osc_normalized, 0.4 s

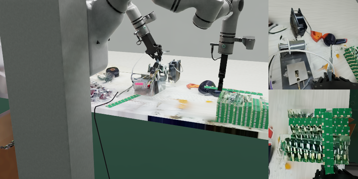R 259 -500 128, -1 5 -100, -100 -8 1, 30. L 397 -189 190, 21 -45 -87, -35 -86 36, 13. Camera -978 -641 487, 88 37 -30, 39 -92 0

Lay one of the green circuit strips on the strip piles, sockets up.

[0.076, -0.213, -0.097, 0.003, 0.002, 0.006, 0.71, 0.000, 0.000, 0.000, 0.000, 0.000, 0.000, 1.00]
